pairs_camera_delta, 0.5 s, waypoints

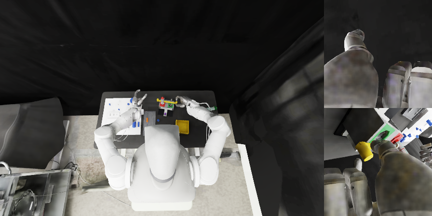R 140 -54 1274, -55 22 80, -17 91 -37, 33, tips -42 -75 199, -40 -115 198, -19 -77 100, 0 -79 94, 19 -84 81. L -166 -126 1212, 74 -59 31, -61 -42 67, 95, tips -58 48 199, -60 159 197, -17 76 101, 2 78 95, 22 81 85. Camera 1268, -1 -37 -93

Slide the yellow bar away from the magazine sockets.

R: position x=-1 y=+1 z=+1 rotation rx=+0.1 ry=+0.0 rz=+0.0 grip=-33 thumb thumb_x=+4 thumb_y=-8 thumb_z=-4 index index_x=+4 index_y=+10 index_z=-4
